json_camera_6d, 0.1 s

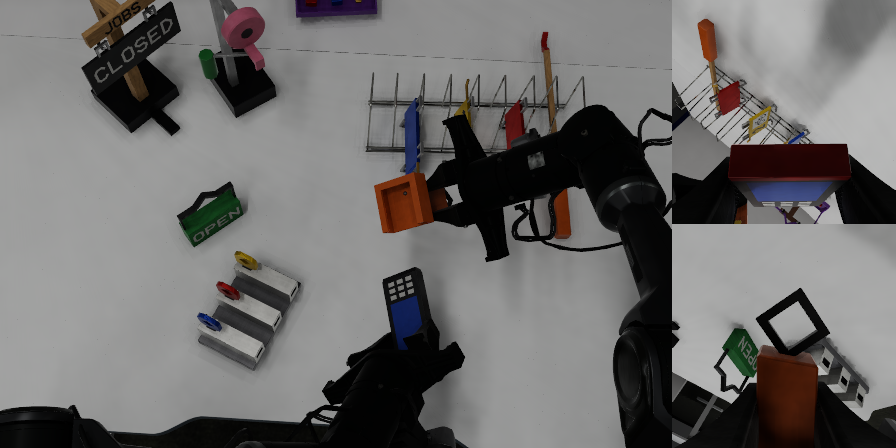R 111 -26 863, -63 20 75, 29 96 -1, 25. L 83 129 819, 38 -40 83, -78 35 52, 48. Camera 954, 0 -40 -92
{"right": {"position": [0.111, -0.026, 0.863], "rotation": [0.719, -0.214, 0.661, 0.294, 0.956, -0.011], "gripper": 0.025}, "left": {"position": [0.083, 0.129, 0.819], "rotation": [0.501, 0.846, 0.183, -0.779, 0.349, 0.521], "gripper": 0.048}}

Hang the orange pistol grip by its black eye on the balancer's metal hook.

{"right": {"position": [0.111, -0.029, 0.853], "rotation": [0.712, -0.190, 0.675, 0.269, 0.963, -0.012], "gripper": 0.000}, "left": {"position": [0.091, 0.119, 0.803], "rotation": [0.518, 0.790, 0.329, -0.777, 0.274, 0.566], "gripper": 0.005}}
